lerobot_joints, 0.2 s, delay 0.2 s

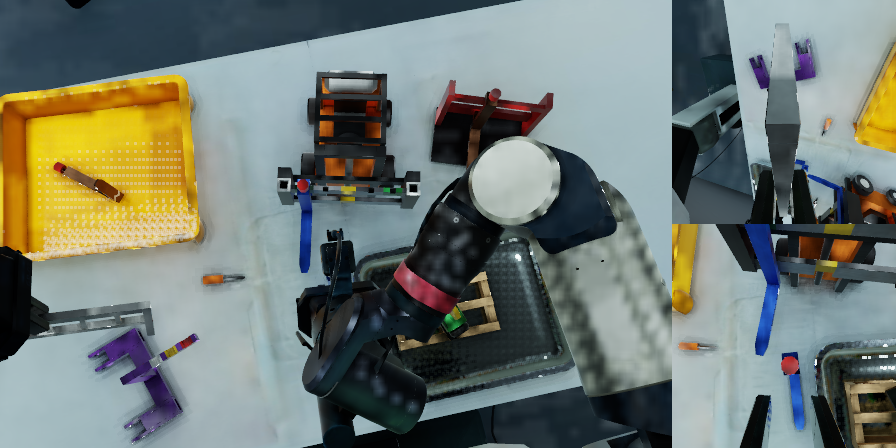R joints -107 -23 101 -126 -45 91 53, 243 11 167, 49 2 -87, -6 -100 -6, 29. L joints -75 105 -53 -102 118 94 -26, 267 365 325, -28 -18 -94, 96 4 -29, 10. Camera 172 24 992, 20 -4 -98, -19 -98 0
{"right_j1.pos": -107.0, "right_j2.pos": -23.2, "right_j3.pos": 101.2, "right_j4.pos": -126.1, "right_j5.pos": -44.5, "right_j6.pos": 90.5, "right_j7.pos": 53.1, "right_grip.pos": 61, "left_j1.pos": -74.6, "left_j2.pos": 105.0, "left_j3.pos": -53.0, "left_j4.pos": -101.8, "left_j5.pos": 118.2, "left_j6.pos": 93.9, "left_j7.pos": -26.0, "left_grip.pos": 21}

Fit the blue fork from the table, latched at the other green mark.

{"right_j1.pos": -110.9, "right_j2.pos": -20.6, "right_j3.pos": 104.1, "right_j4.pos": -126.8, "right_j5.pos": -42.7, "right_j6.pos": 93.4, "right_j7.pos": 52.1, "right_grip.pos": 63, "left_j1.pos": -74.6, "left_j2.pos": 105.0, "left_j3.pos": -53.0, "left_j4.pos": -101.8, "left_j5.pos": 118.2, "left_j6.pos": 93.9, "left_j7.pos": -26.0, "left_grip.pos": 0}
